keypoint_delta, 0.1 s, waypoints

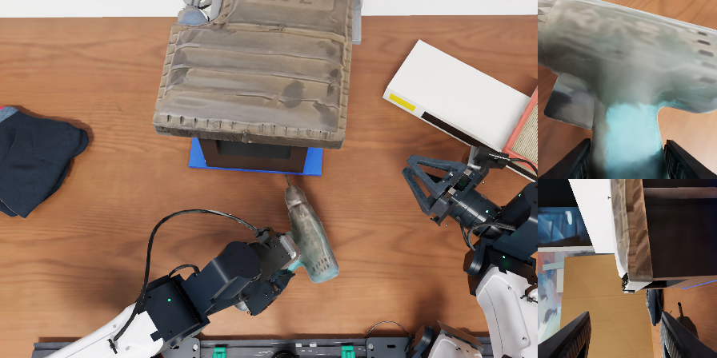R 239 688 275, -73 9 68, 6 100 -8, 42. L 26 789 132, 66 66 35, 55 -11 -83, 45. Camera 898, 1 94 35, 100 -1 0

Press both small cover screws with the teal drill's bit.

R501500501499505499499496499 L500557503463523520516510449
